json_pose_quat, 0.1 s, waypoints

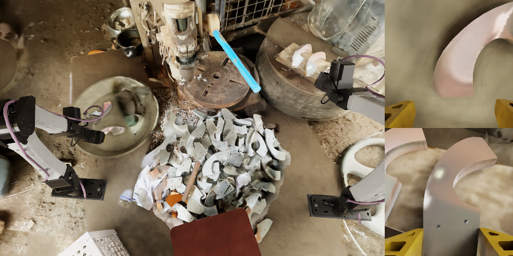R 493 -491 258, 74 -30 -60, -35 -94 4, 40. L 260 548 50, 25 -3 -97, -16 -99 -1, 62. Camera -81 0 1021, 39 7 -92, 7 -100 -4
{"right": {"position": [0.493, -0.491, 0.258], "rotation": [0.096, 0.883, -0.149, 0.435], "gripper": 0.040}, "left": {"position": [0.260, 0.548, 0.050], "rotation": [0.005, 0.989, -0.083, 0.126], "gripper": 0.062}}

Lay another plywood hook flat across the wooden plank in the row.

{"right": {"position": [0.505, -0.490, 0.267], "rotation": [0.085, 0.874, -0.155, 0.452], "gripper": 0.000}, "left": {"position": [0.268, 0.549, 0.043], "rotation": [0.000, 0.988, -0.082, 0.131]}}
